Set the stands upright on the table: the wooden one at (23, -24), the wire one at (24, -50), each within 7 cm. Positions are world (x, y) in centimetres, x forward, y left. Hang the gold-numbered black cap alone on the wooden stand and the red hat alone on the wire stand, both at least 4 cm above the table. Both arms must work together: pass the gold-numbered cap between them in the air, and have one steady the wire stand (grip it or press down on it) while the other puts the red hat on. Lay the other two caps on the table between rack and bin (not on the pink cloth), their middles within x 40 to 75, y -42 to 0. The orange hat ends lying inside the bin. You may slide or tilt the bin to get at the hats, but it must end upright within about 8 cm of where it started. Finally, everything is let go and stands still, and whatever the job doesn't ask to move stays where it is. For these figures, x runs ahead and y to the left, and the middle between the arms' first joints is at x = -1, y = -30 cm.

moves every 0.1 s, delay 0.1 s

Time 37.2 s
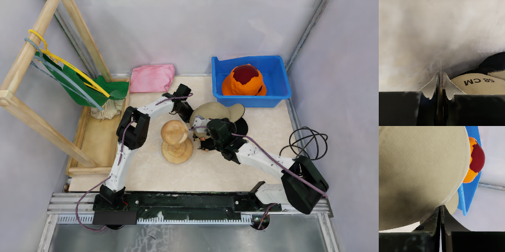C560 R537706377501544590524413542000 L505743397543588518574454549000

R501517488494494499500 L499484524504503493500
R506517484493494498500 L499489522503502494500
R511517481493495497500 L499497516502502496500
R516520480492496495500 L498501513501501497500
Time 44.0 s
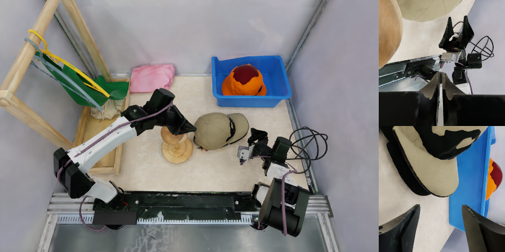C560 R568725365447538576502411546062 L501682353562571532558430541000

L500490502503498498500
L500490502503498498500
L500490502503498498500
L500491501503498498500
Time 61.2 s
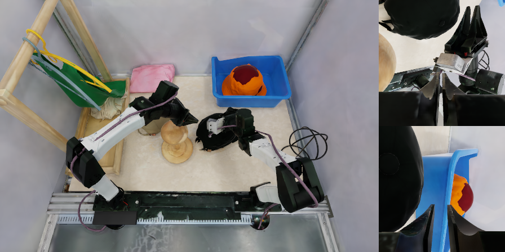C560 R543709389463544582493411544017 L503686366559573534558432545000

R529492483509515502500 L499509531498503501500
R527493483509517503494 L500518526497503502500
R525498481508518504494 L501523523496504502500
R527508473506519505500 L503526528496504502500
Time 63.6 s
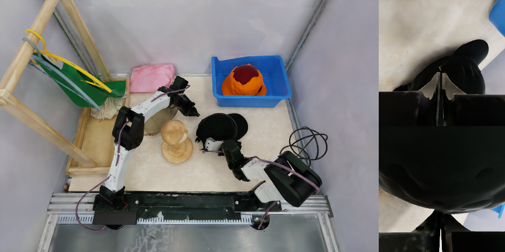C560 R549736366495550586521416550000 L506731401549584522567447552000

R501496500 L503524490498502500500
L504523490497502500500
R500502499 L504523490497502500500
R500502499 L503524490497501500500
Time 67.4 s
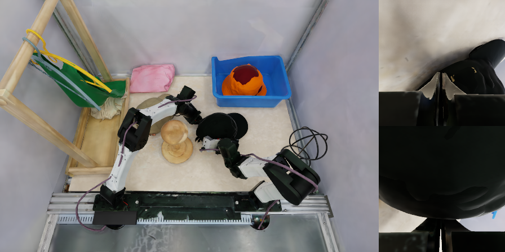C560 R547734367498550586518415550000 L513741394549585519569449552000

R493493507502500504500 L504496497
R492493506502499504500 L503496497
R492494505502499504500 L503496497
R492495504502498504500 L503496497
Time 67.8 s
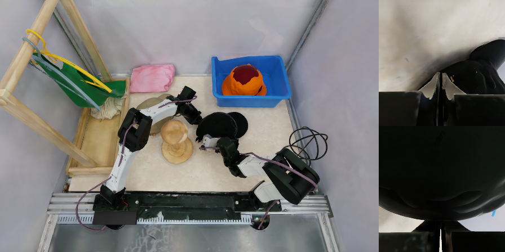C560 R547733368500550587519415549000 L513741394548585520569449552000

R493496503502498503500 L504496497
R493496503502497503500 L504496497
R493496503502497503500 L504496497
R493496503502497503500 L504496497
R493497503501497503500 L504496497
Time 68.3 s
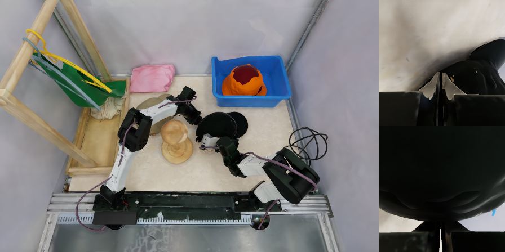C560 R547733368500550587520415549000 L513741394548586520569449552000

R493497502501497503500 L503496497
R493497502501497502500 L503496497
R493497502501497502500 L503496497
R493497502501497502500 L503496498
R493497502501497502500 L503496498
R493497502501497502500 L503496498
R493497502501497502500 L503496498
R493497502501497502500 L503496498
R490492504501497502500 L505496496
R488487506501497502500 L507496495
R486480507501497502500 L506496495
R485473508501497503500 L506496495
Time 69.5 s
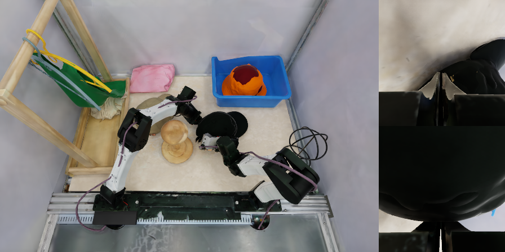C560 R547732369500550587520415549000 L513741394547586521569449552000

R483468508502497503500 L507495494499502498500
R483469507501497503500 L507495493499502497500
R484475504499497501500 L508493493499503496500
R486486499496496499500 L510491495499503495500
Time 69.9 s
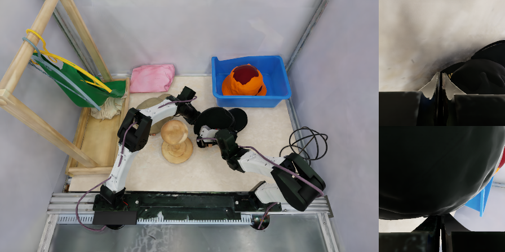C560 R544721374499545589524413544000 L511742394545587521570451553000

R484487499496496499500 L511490496500503495500
R482484500497496500500 L510490496500503495500
R479482502497495500500 L510489496500504495500
R477483502497495501500 L511489497500504495500
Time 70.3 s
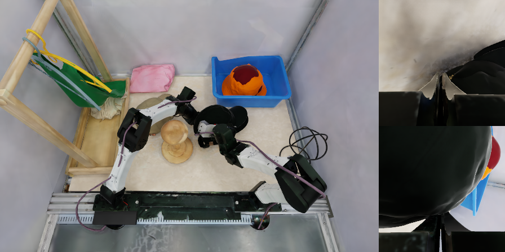C560 R542715377501545589523413544000 L511742394544587521570452553000

R481495496495494499500 L512487498501504495500
R486509491493494498500 L513486500502504494500
R492519487492495496500 L509487505503503495500
R501524487491497494500 L502488514505501496500
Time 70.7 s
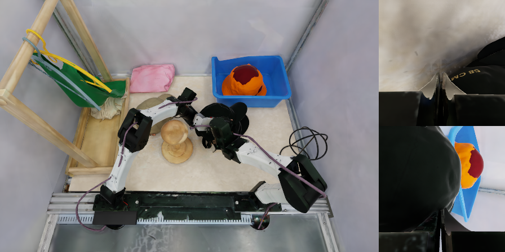C560 R536706380497541591527412540000 L512742391546587516570453554000

R502524486491497494500 L496488520505501496500
R503525486491497494500 L490488525505501497500
R505525484491497494500 L486487529505501497500
R509525484491498494500 L482487534505500497500
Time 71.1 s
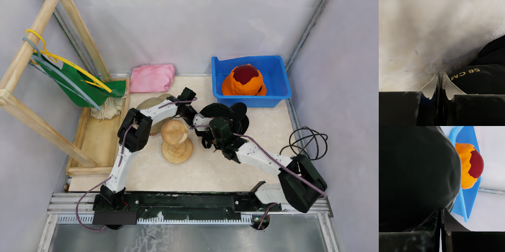C560 R536706380496541591526413541000 L512742391547587515571453553000

R515523481492499494500 L484489533505499497500
R521522479491499494500 L485494530505498498500
R528520478492501492500 L483502525504497501500
R532515480493504492500 L479509525503496503500
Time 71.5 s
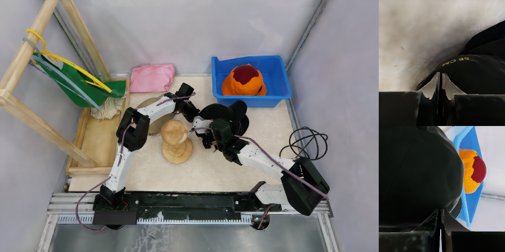C560 R534707377489543590526414544000 L513737393553584514569448550000

R536514483494506490500 L478510526504495504500
R537512486495508490500 L478510527504494505500
R538511488496509490500 L477511527504494506500
R540511489496510489500 L476512528505494506500
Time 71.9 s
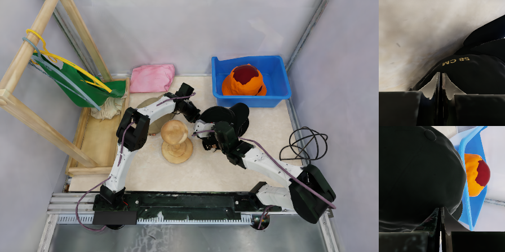C560 R534707374483545588525416548000 L513736392555583513569447549000

R541510489497510489500 L477514525504494507500
R540511489497510488500 L477519520502494507500
R538511491497510488500 L484519512501495507500
R535512493497510488500 L493517503500498505500
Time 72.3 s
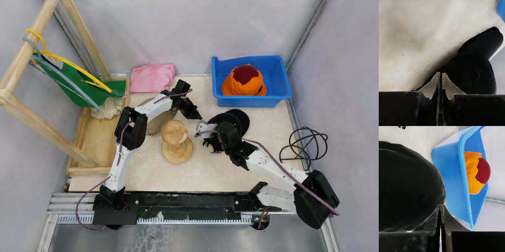C560 R536706372482545587526416548000 L509735399553583519568445549000

R534513494497511488500 L499513498499500503500
R533512494497511488500 L502507496
R533512494498511488500 L502502496
R531510495498510489500 L502499497
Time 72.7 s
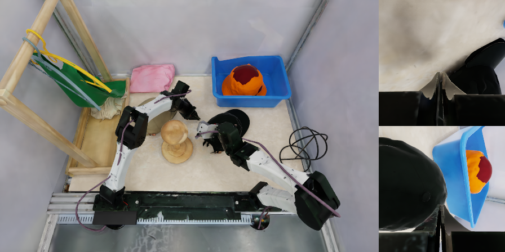C560 R537707371484547587525417550000 L507739400549585520569448551000

R526505497500509491500 L502498498
R518499499501507494500 L502498498
R511496501502505496500 L502499498
R507497501502504498500 L502499498
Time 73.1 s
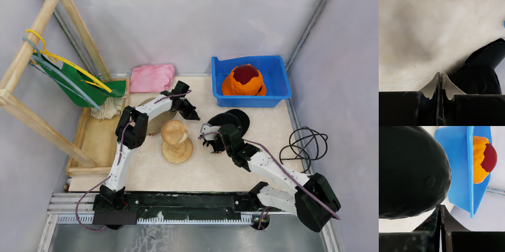C560 R543709370492550586521416550000 L507739400549585520569448551000

R503498501502503499500 L502499498
L501499498
L501498498
R498500501 L501499499
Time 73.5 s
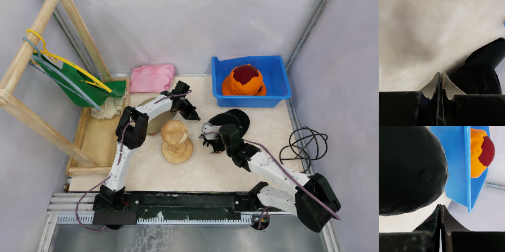C560 R546709370497549587520415548000 L507739400549585519569448550000

R497500501
R497500501
R497499501
R497499501
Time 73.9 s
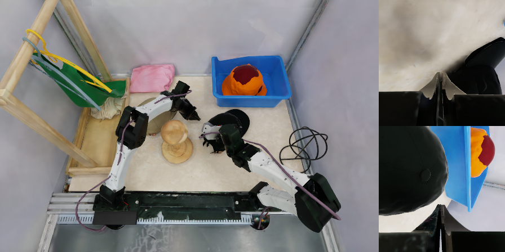C560 R546709370497548587521415548000 L507739400550585519569448550000

R498500501
R498501501
R498501500
R498501500
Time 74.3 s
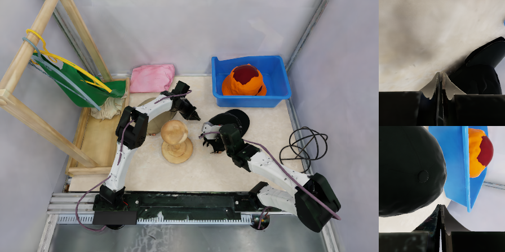C560 R545708371497548588521414547000 L507739400550585519569448550000

hold
hold
R513505497499496501500
R527509495499493502500
R534511493499491502500
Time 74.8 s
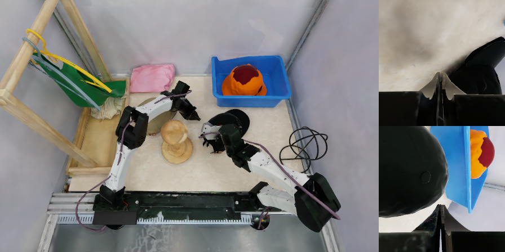C560 R547710370495549587521415549000 L507739400550585519569448550000

R533512497501489501500
R522518500502484499500
R516524502501482498500
R509529504501481498500 L503500495496497499500
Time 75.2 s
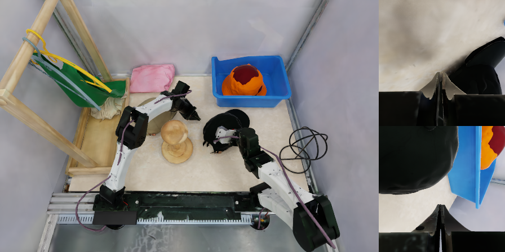C560 R561717368492550586521416551000 L507739400550585519569448550000

R500527509504479500500 L506501490492495498500
R493520510505481500500 L507501489491494498500
R487516510506485500500 L508503485487493498500
R482507512507489500500 L508504482484492498500
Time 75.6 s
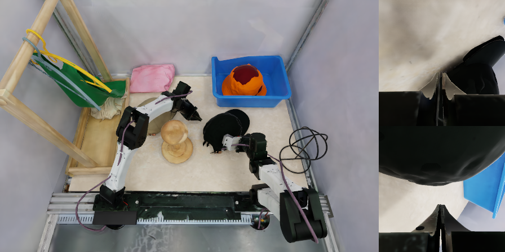C560 R566730367483555582515419557000 L509738398551584517567449554000

R479502514510492501500 L508506480482490497500
R481506513508494501500 L510507479480490497500
R482499512507497501500 L511507481484492498500
R484488514508499501500 L511509482488494500500
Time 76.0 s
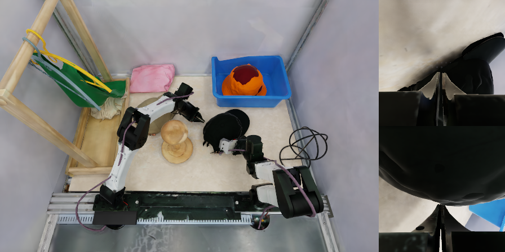C560 R561737369477555580510419558000 L513737394553584511560454565000

R484478516509500501500 L512509484492496501500
R485478516507502502500 L513510485494498501500
R487482513505505501500 L507510491498500502500
R486484510504508502500 L501510497502502502500
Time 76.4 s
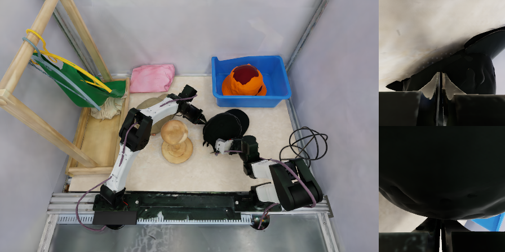C560 R556736370476551582509417554000 L518737390554584507558457569000

R483487506503511502500 L495509504505504503500
R479488503502512503500 L494509506508507503500
R475489502502513504500 L492508508511509503500
R471489502502513505500 L491508509513509504500
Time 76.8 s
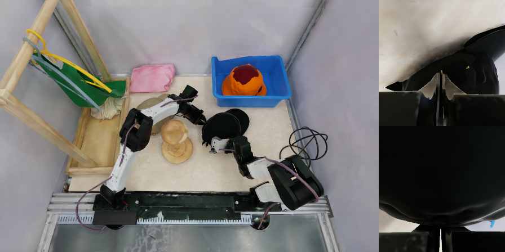C560 R555735370489551585511415552000 L517737390553584509561455565000

R469489502503510507500 L491508510514509505500
R470488503503506507500 L491508509513509505500
R473487505503503508500 L492507507511507505500
R473488506503500508500 L492506505509506504500
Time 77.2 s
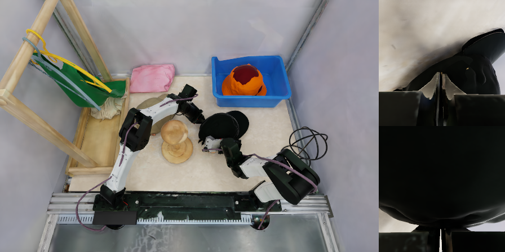C560 R550735367500551586516415550000 L516738393552584514566450555000

R473488507503498508500 L493505504508505504500
R472489507503497507500 L493505503508505504500
R471488507503497507500 L493504503507504504500
R473488508503496507500 L493504502506503503500
